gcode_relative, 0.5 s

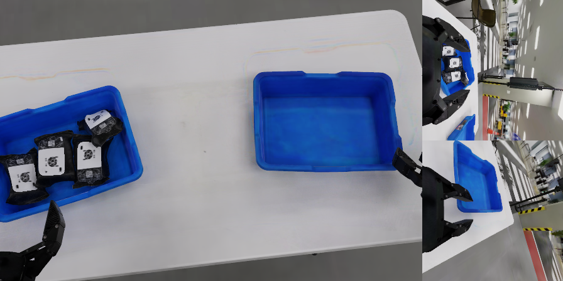R 424 -462 107, 75 7 -65, -10 -97 -23, 56. L 382 285 236, 98 -15 -13, -14 -99 5, 103. Camera 146 -15 1016, 36 -4 -93, -10 -100 0

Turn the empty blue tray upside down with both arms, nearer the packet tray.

T1 G91 G1 X12.5 Y2.7 Z-9.3 A0.0 B0.0 C0.0 S55.1
